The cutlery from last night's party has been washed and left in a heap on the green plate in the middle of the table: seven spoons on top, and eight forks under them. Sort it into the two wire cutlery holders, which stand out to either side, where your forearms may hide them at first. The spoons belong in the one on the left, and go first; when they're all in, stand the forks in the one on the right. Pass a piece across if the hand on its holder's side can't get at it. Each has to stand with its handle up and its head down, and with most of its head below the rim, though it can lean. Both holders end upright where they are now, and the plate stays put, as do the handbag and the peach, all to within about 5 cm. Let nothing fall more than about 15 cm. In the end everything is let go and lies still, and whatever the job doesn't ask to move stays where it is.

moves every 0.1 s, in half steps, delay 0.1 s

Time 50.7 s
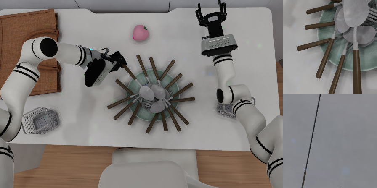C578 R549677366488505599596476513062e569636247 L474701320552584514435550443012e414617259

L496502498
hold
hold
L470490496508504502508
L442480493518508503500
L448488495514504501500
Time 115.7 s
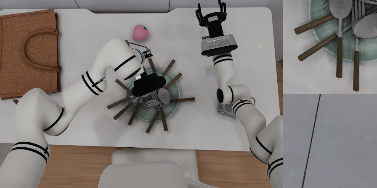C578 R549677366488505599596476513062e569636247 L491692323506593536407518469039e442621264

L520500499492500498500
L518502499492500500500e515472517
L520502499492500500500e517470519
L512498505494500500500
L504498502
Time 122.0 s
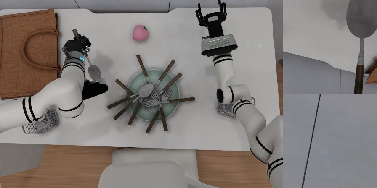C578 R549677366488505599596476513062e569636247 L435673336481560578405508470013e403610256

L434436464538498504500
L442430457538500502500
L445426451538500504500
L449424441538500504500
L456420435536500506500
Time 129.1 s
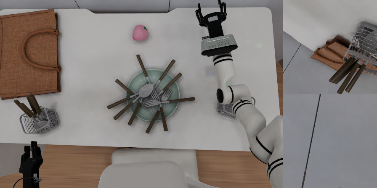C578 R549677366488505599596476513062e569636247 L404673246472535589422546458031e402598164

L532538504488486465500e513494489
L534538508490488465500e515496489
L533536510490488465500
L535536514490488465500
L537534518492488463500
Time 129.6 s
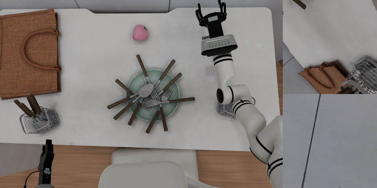C578 R549677366488505599596476513062e569636247 L412684247476553581445562444031e403597163

L539532520492488463500
L541530520492490463500e500512504
L541528520494490464500e498512506
L539526516492490465500
L541524516492490463500
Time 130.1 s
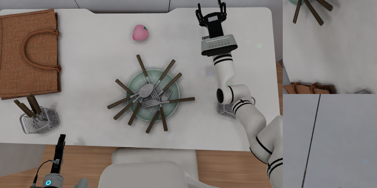C578 R549677366488505599596476513062e569636247 L422692250488566575474570434031e402600165

L541518516494490464500
L541516512492492465500
L541514512492492465500
L539512512492490465500
L540508508490490465500
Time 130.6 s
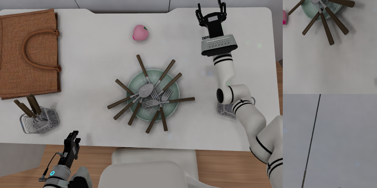C578 R549677366488505599596476513062e569636247 L433697253504573569504568427031e397602170

L540506508490490465500
L538502508490490465500
L538500508490490467500
L536500508488488467500
L536498508488488467500
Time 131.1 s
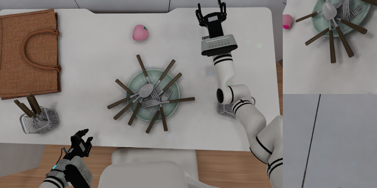C578 R549677366488505599596476513062e569636247 L443699254520576562533554423031e392602177

L533496512488488469500
L533496514486486471500
L519496511491492483500
L515496511493494488500
L517500511489490485500
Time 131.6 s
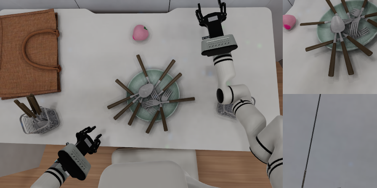C578 R549677366488505599596476513062e569636247 L450698256531576556552536423031e387603184

L517498513491492485500
L514498509493494490500e495504516
L512498509494494492500
L513498513493492490500
L513498513493492490500
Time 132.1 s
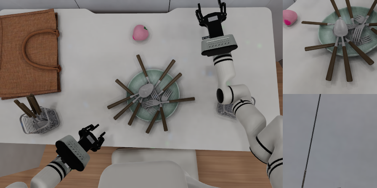C578 R549677366488505599596476513062e569636247 L453698258536577553561523424031e385604189

L511498511495494490500
L506500506496498494500
L500500504
hold
hold
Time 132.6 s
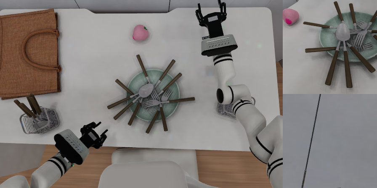C578 R549677366488505599596476513062e569636247 L455698260538577551565517426031e384605194

hold
L513518513
L525532525
L536542534
L540546538
L527528526
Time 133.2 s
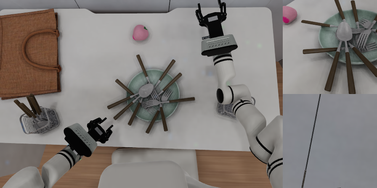C578 R549677366488505599596476513062e569636247 L459705265538577551565517426031e386613199

L523524521
L525534523
L525532523
L519526519
L513522515e520524505
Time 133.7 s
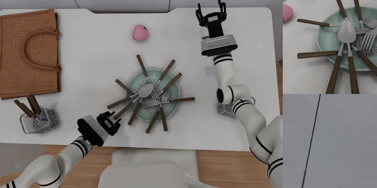C578 R549677366488505599596476513062e569636247 L465713271538577551565517426031e391622205

L513518515e518522503
L508510508500498500468
L504502502500500500468
L504500502500500500482
L502500502500500500487
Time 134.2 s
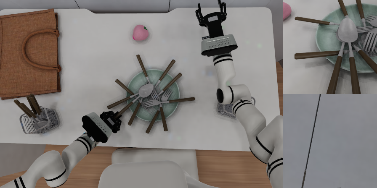C578 R549677366488505599596476513062e569636247 L466716273538577551565517426014e394625206

L502500500500500500487
L502498500500500500487
L502486500
L502474500
L500458500
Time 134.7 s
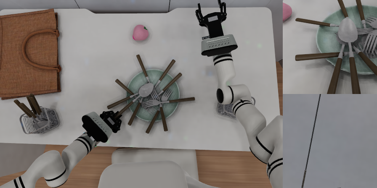C578 R549677366488505599596476513062e569636247 L467714273538577551565517426014e393625207

L498448500
L500438500
L498434500
L498460500
L498490502e500498492
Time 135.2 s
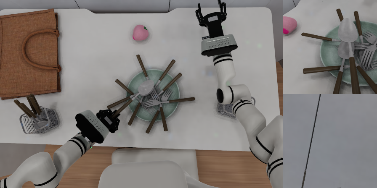C578 R549677366488505599596476513062e569636247 L467700273538577551565517426014e389619209

L496502500e503504490
hold
hold
hold
L489490525498504508508
L479482553495508516500
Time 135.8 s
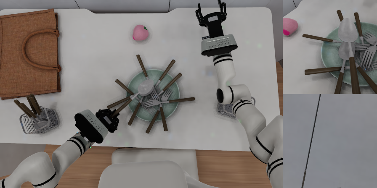C578 R549677366488505599596476513062e569636247 L466699273537578550564517425014e388618211

L485480547499506512500
L484476541497508512500
L471472546491510520500
L471466558495512522500
L467458546493514524500
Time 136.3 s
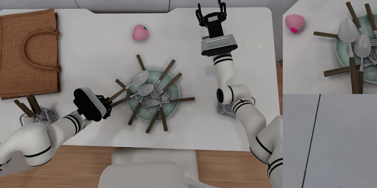C578 R549677366488505599596476513062e569636247 L460694285529586543557520420014e387608234

L452450539488516529500e513402585
L446440533488518531500
L447438519488514531500
L442434507488514531500
L442430501488516531500
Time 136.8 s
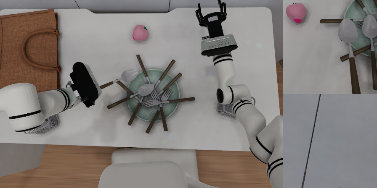C578 R549677366488505599596476513062e569636247 L448682290510595528538523410014e391585252

L438428494486514531500
L438428490486516531500
L437426488486514531500
L435424484486514531500
L435422486486514531500
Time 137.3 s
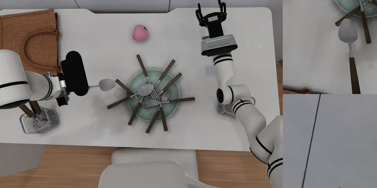C578 R549677366488505599596476513062e569636247 L431664286485598515517518403014e396566256

L433422486486514531500
L433424488486514529500
L433426488484514529500
L433430488484514531500
L433432488484514531500
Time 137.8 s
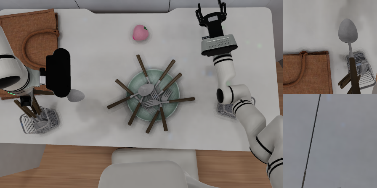C578 R549677366488505599596476513062e569636247 L413645283460591505499505400014e401557256

L434436490484514531500
L434440492484514531500
L438448494482514531500
L440456497482514529500
L446472497482514527500
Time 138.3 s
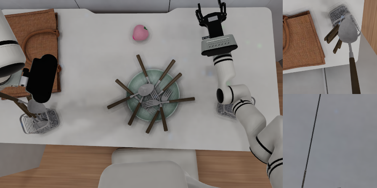C578 R549677366488505599596476513062e569636247 L396630280436577499486487402014e405554258

L452484495484512527500e520492509
L470524496489508517500e519502515
L486556501495506510500
L494550500496504504500
L496550496
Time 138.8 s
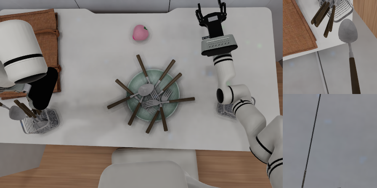C578 R549677366488505599596476513062e569636247 L388634280425566497482475405014e408557262

L498562500
L498574498
L498546498
L500544496e495548512
L500560500e495564514
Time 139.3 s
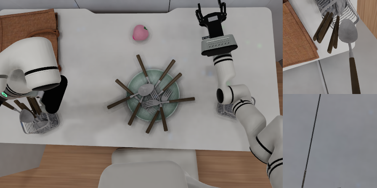C578 R549677366488505599596476513062e569636247 L388648280424565497482475405014e409566266

L500572496
L500570498
L502570498
L502562498e500568502
L504554500e494564496
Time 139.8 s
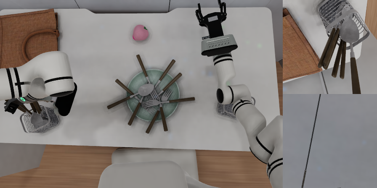C578 R549677366488505599596476513062e569636247 L388665279424565497482474405014e410580269

L502544498
L500536498
L500520502500500500514
L500506502500500500512e496514496
L500500502500500500508e496510496
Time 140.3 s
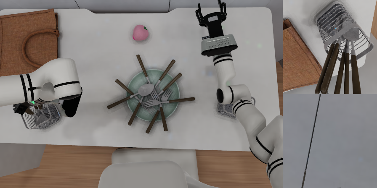C578 R549677366488505599596476513062e569636247 L388674279424565497482474405022e410590268

hold
hold
hold
L500474498
L500448498
L498428504
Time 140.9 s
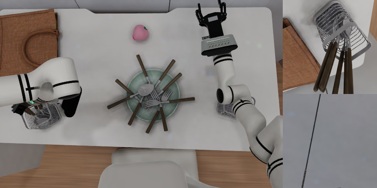C578 R549677366488505599596476513062e569636247 L388671279424565496482474405026e409589268

L500422504
L500452504
L500484504
hold
hold
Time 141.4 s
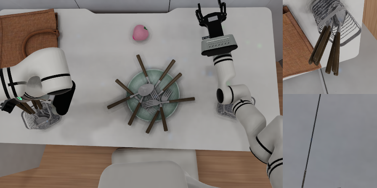C578 R549677366488505599596476513062e569636247 L388659279424565496482474405026e407581267

hold
L528510502503494490513
L554522501505488478513
L568528502506486472508
L568528500506484472500
L548520499503488480500e500490500
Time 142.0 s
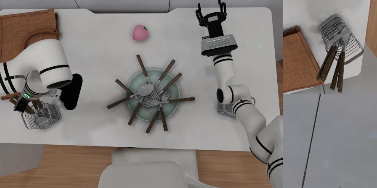C578 R549677366488505599596476513062e569636247 L399664279435576493486479403038e407581267

L546522497503486478500e494490496
L558526501506482470500
L540518502503488480500
L534520498503486480500
L550528497504482472500
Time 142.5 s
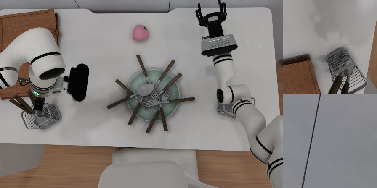C578 R549677366488505599596476513062e569636247 L412669279454588489494485401038e405580266

L554532497504478466500
L552534499506478466500
L546536499506478468500
L544536497504478468500
L540536494502478468500
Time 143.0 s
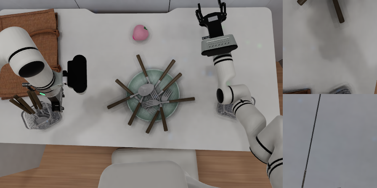C578 R549677366488505599596476513062e569636247 L426678279483598488508489401038e397584260

L538538496504478466500
L536540496504476468500
L534540496504476468500
L536540496504476468500
L532540494502476468500
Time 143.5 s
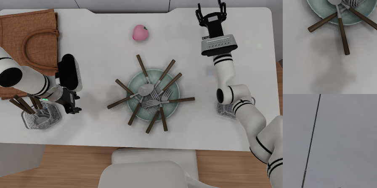C578 R549677366488505599596476513062e569636247 L436687279515599492524489403038e389591249

L520524493501486480500
L516520495501486486500
L524522499503486482500
L520524495501488482500
L514518497501490486500
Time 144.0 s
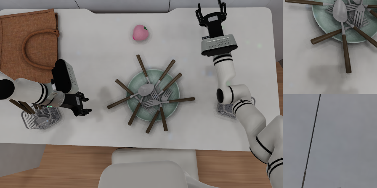C578 R549677366488505599596476513062e569636247 L442694279534594498533486407038e385598240

L514512497501490490500
L512512497501492490500
L512512497501492490500
L510512499500492492500
L510510499500494492500
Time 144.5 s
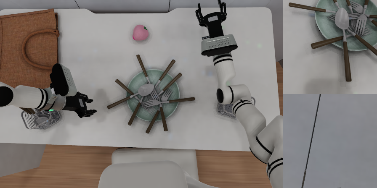C578 R549677366488505599596476513062e569636247 L446697278542591501538484409038e384602235

L508508498500494492500
L504506498500496496500
hold
hold
hold
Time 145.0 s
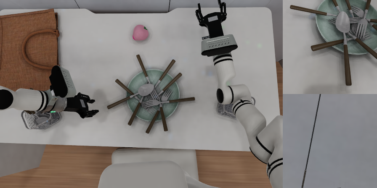C578 R549677366488505599596476513062e569636247 L447698278546589503540483410038e384605232

hold
L520520503506498500500
L540540508510498499500
L552548503512502497500
L550552507512500497500
L532534504508500498500
L520528503
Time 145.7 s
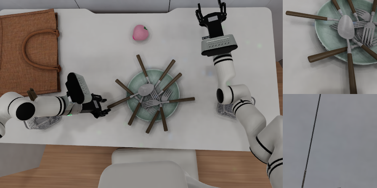C578 R549677366488505599596476513062e569636247 L457708280547587512541490409038e388613232

L518532505
L520530503
L518524507
L510514505502500500461
L504504500502500500461
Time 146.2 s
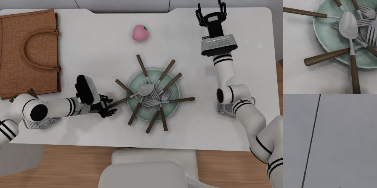C578 R549677366488505599596476513062e569636247 L461715281547587513541491409031e391618233

L500500500500500500475
L500500498498500500487
L500500500500500500487
L500500500500502500487
L500488500
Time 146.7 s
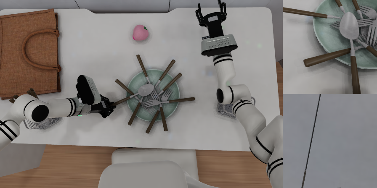C578 R549677366488505599596476513062e569636247 L461715281547587513541491409013e391618233

L500474500
L500456504
L498446504
L498436504
L498432502
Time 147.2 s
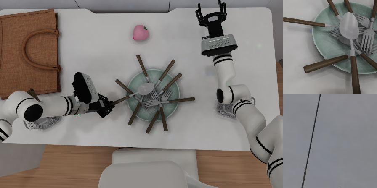C578 R549677366488505599596476513062e569636247 L461706281547587512541490409013e389614233

L498458502
L498488502
hold
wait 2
L482482503500506508508
L464466504499512518500
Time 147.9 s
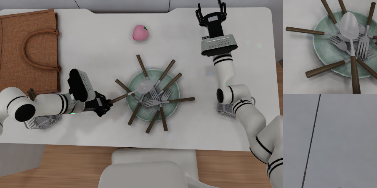C578 R549677366488505599596476513062e569636247 L460699281546588512540491409013e386608235

L451448509498518526500
L444440507498522530500
L441434509498522530500
L442436505498522530500
L442434505498522532500
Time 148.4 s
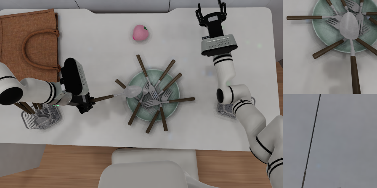C578 R549677366488505599596476513062e569636247 L446685282525597503526497404014e386593245

L442434503498522532500
L444430505498524530500
L444430503498522532500
L444428503500520532500
L442426501498522532500
